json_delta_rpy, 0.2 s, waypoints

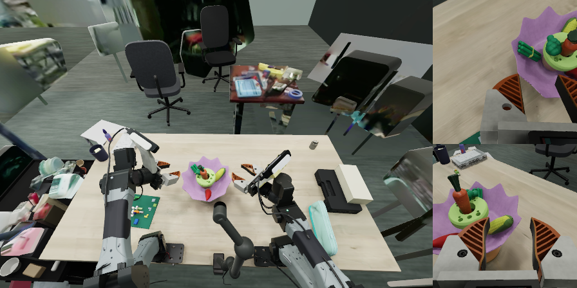R 275 -86 231, 68 71 -18, 71 -70 -7, 58. L 256 201 258, 59 -47 -65, -61 -79 1, 52. Camera -130 -7 877, 66 3 -75, 3 -100 -1

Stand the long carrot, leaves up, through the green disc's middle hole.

{"right": {"position": {"x": -1.6, "y": -6.4, "z": 24.4}, "rotation": {"roll": -1.1, "pitch": -3.0, "yaw": 1.0}}, "left": {"position": {"x": -0.1, "y": -0.2, "z": 0.1}}}
